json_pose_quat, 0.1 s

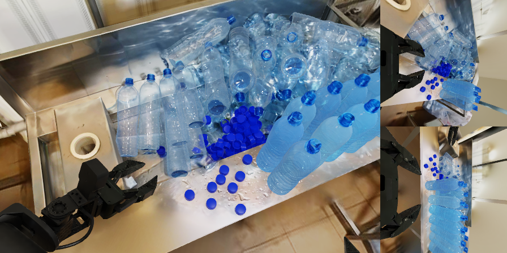R 415 -299 181, 64 59 -49, 68 -73 1, 95. L 364 198 135, 79 -31 -52, -37 -93 0, 47. Camera 172 2 797, 47 19 -86, 38 -93 0
{"right": {"position": [0.415, -0.299, 0.181], "rotation": [0.182, -0.802, -0.320, -0.470], "gripper": 0.095}, "left": {"position": [0.364, 0.198, 0.135], "rotation": [0.092, 0.857, -0.162, 0.481], "gripper": 0.047}}

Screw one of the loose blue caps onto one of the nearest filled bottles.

{"right": {"position": [0.418, -0.293, 0.179], "rotation": [0.194, -0.795, -0.327, -0.473]}, "left": {"position": [0.364, 0.183, 0.128], "rotation": [0.094, 0.857, -0.163, 0.480]}}
